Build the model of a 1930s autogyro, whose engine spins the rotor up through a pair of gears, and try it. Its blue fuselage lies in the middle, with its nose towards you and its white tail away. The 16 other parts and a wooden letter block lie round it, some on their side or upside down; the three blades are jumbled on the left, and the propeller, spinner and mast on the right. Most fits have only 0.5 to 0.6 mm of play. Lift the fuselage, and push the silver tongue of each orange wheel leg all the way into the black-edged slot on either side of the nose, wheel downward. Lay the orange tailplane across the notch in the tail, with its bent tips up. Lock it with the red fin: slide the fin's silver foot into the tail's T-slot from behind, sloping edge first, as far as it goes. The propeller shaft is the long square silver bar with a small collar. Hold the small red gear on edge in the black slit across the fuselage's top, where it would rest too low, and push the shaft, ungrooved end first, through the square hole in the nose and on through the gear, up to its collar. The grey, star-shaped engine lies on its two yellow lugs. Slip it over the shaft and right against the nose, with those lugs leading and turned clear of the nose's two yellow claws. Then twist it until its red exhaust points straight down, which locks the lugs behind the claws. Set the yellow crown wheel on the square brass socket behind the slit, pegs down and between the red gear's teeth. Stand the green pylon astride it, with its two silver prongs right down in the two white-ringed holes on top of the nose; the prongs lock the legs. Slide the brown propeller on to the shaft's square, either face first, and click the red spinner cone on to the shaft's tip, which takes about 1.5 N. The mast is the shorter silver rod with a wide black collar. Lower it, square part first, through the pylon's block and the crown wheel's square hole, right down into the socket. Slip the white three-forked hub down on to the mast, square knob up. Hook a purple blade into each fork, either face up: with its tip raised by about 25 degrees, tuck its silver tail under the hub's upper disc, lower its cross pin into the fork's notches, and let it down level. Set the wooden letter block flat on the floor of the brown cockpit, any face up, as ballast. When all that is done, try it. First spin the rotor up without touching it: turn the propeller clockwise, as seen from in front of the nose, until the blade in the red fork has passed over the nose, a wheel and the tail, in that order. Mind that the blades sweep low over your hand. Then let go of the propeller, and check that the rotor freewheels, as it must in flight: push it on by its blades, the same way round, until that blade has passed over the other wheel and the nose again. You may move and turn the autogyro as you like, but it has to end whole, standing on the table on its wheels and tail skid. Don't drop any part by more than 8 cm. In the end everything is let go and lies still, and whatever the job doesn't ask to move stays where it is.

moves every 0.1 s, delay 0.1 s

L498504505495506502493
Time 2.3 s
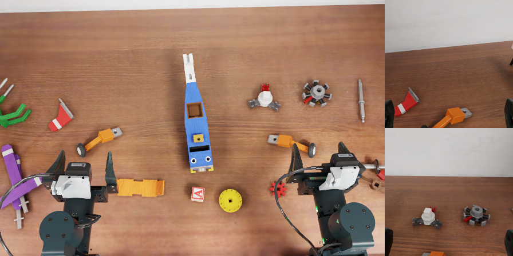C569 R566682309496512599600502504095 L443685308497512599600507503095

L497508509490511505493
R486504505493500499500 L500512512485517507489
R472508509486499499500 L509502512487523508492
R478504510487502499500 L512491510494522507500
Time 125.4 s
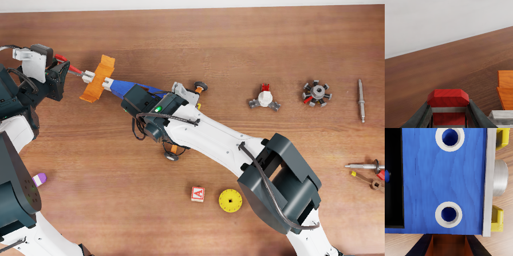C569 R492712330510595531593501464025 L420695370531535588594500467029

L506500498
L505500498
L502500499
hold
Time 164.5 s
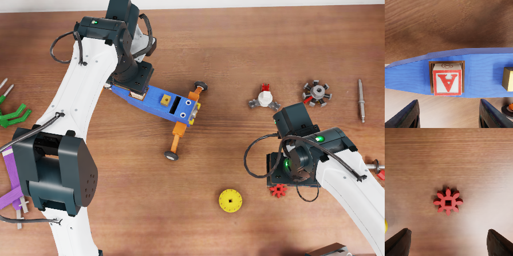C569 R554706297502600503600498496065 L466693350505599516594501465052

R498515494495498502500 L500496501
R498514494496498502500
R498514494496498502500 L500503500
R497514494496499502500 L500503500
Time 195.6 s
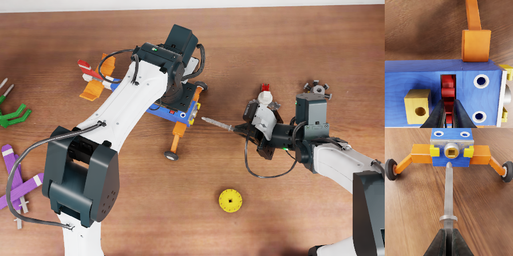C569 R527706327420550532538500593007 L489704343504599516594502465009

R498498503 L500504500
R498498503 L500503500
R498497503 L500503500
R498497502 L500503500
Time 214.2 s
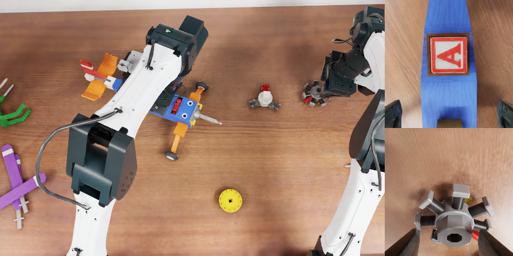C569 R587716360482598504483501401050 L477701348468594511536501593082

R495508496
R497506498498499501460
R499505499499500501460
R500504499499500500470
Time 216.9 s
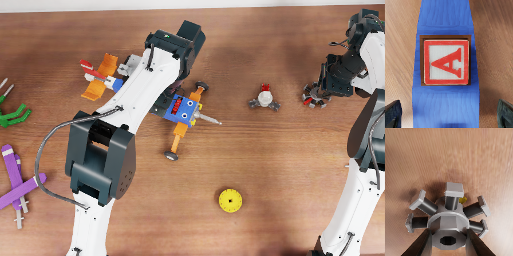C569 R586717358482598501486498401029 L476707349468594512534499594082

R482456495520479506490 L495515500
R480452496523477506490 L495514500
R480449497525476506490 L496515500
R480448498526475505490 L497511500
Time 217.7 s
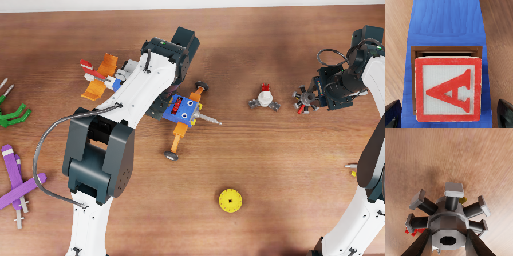C569 R577712352470593519524526406029 L473712349468594512534499594082

R481453497527476503490 L500505499
R481454497528476502490 L500505499499501501460
R481455497528476502490 L500505499499501501460
R481456496528476502490 L500504499499501501460
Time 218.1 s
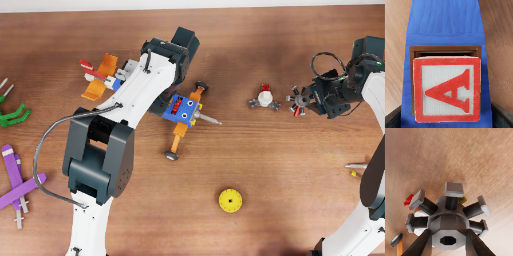C569 R572709349463588528541543420029 L473712349468594512535499594059

R481457496528476501490 L500504500499500501460
R481458496529476501490 L500504500499500501460
R481458496529477500490 L500504500499500501460
R481459495529477500490 L500504500
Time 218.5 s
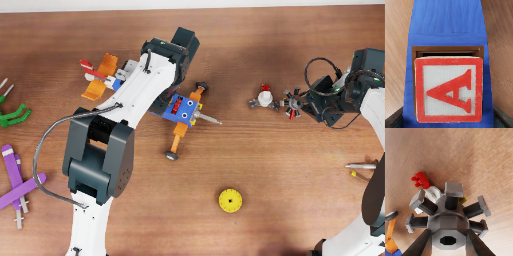C569 R567707346455581537558558442029 L473712349468594512535500594056

R481459495530477500490 L500503500
R480460495530477500490 L500503500
R480461494530477499490 L500503500
R481462494530477499490 L500503500
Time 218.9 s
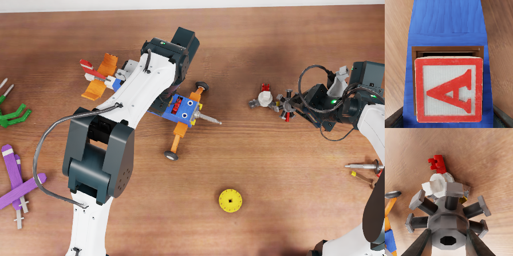C569 R563706344449575543566566464029 L473712349468594512535500594056

R481462494531478499490 L500503501
R480463493531478498490 L500503500
R480464492531478498490 L499503500
R480465492531478498490 L499503500
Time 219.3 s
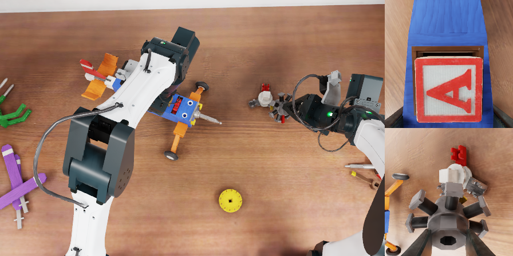C569 R559705341443567548572568491029 L473712349468594512535500594056

R479466492531478498490 L499503500
R479467492531478497490 L500503500
R479467491532478497490 L500503500
R479468491532479497490 L500503500
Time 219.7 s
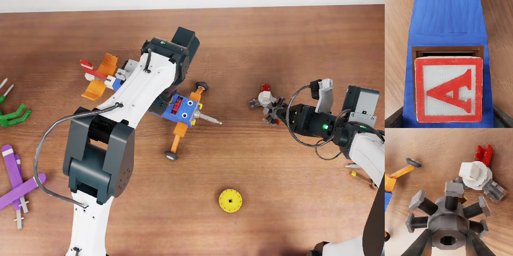C569 R555706338436557552574564522029 L473712349468594512535500594056

R479469490532479497490 L499503500
R479470490532479497490 L499503500
R480471490532480497490 L499503500
R480472490532480497490 L500503500
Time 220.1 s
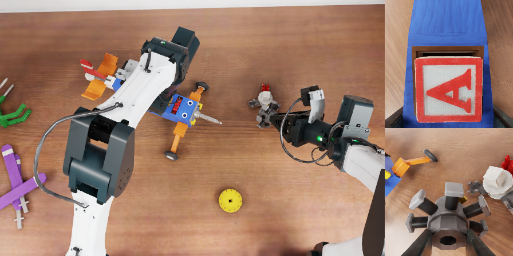C569 R550705335430547554571551548029 L473712349468594512535500594056

R480475489530480496490 L500503499
R480479488530480496490 L500503500
R481483488530481496490 L499503500
R481486486529481497490 L499503500
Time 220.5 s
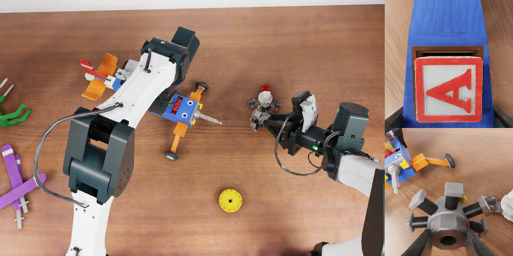C569 R546705332425537554565531569029 L473712349468594512535500594056

R481488486528481497490 L500503500
R482488486528482497490 L500503500
R482489486528482496490 L500503500
R482490486528482496490 L499503500
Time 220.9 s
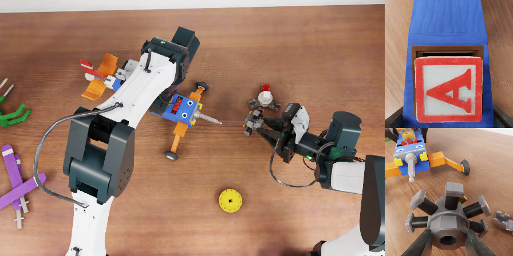C569 R541707329419529551556509582029 L473712349468594512535500594056

R482491487529483496490 L499503500
R481493488528484497490 L500503500
R481494489523485498490 L500503500
R484493491518487498490 L500503500
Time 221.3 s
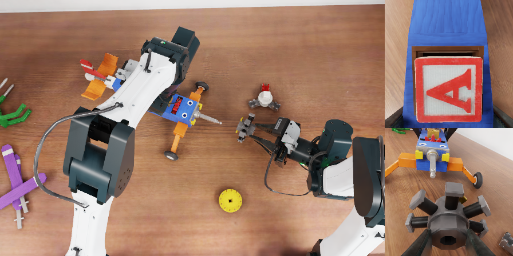C569 R536709326414521547545485588029 L473712349468594512535500594056

R486488496513490499490 L499503500
R487485500511493500490 L499503500
R488484502509494501490 L500503499
R490485504507496501490 L500503499
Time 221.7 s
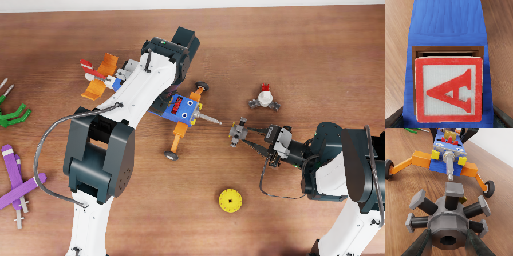C569 R532710325412519543539478589029 L473712349468594512535500594056

R491485506506497501490 L500503500
R491484508506498501490 L499503500
R493484508505498501490 L499503500
R496484508505498501490 L500503500
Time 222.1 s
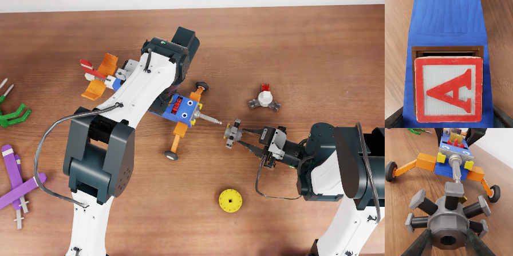C569 R530711324411519542538478590029 L473712349468594512535500594056

R498483508506498501490 L500503499
R498483508506498501490 L500503500
R498483508506498501490 L500503500
R498483508506498501490 L500503499
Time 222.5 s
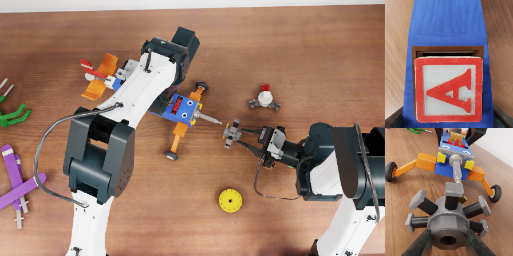C569 R530711325412519542538478590029 L473712349468594512535500594056

R498484506505498501490 L500503500
R498486503505498501490 L499503500
R499489501504498501490 L499503500
R499494499 L500503499
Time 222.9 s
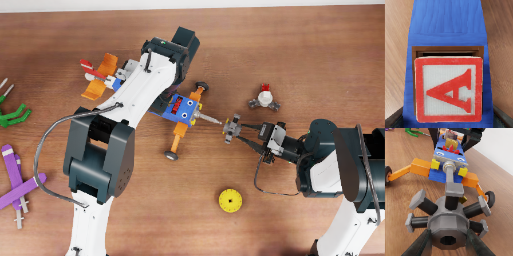C569 R529708327411517542538475589029 L473712349468594512535500594056

R499496499 L500503499
R500497500 L500503499
R500498500 L500503499
L500503500
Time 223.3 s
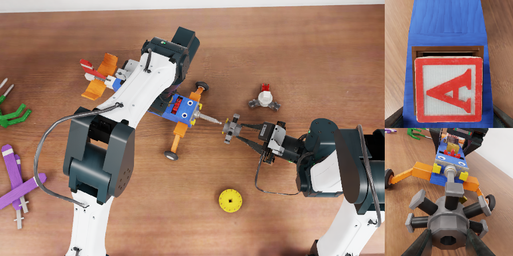C569 R529707326410517541537474589029 L473712349468594512535500594056

L499503500
L499503500
L500503499
R498500501 L500503499
R497499502499500501490 L500503499
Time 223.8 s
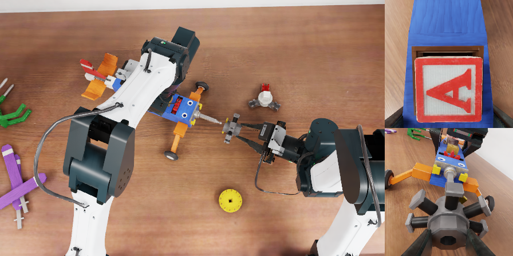C569 R529707326410516541537474589029 L473712349468594512535500594056

R495499503498501501490 L500503499
R495500504497501501490 L500503500
R496502504497501501490 L499503500
R499502505498502500490 L499503500
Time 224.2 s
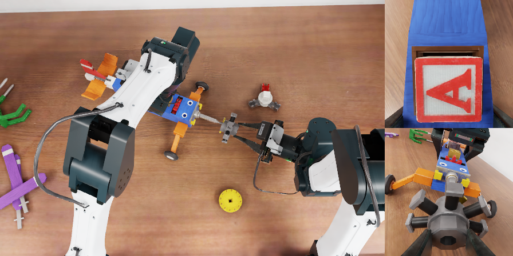C569 R527705326410515540535475590029 L473712349468594512535500594056

R501504504498503499490 L500503499
R501505503498503499490 L500503499
R501505503498502499490 L500503499
R501505502 L500503499
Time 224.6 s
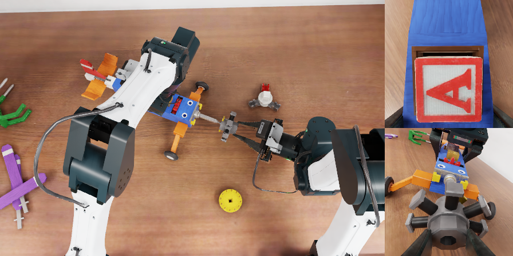C569 R527705327410515540536475590029 L473712349468594512535500594056

R499504502 L500503499
R498503503 L500503499
R498503502 L499503500
R499503502 L499503500
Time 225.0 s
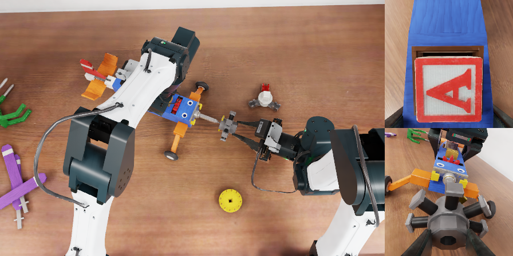C569 R527705327410516541537475590029 L473712349468594512535500594056

R500503501 L500503500
R500503500 L500503499
R498503501 L500503499
R496503502 L500503499
R492503504 L500503499
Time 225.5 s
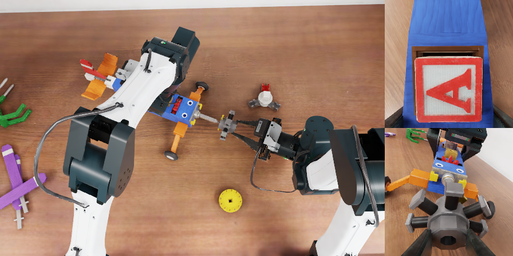C569 R526705328410516541537475590029 L473712349468594512535500594056

R489503505 L500503499
R492504504 L500503499
R492505504 L500503499
R492505505 L499503499
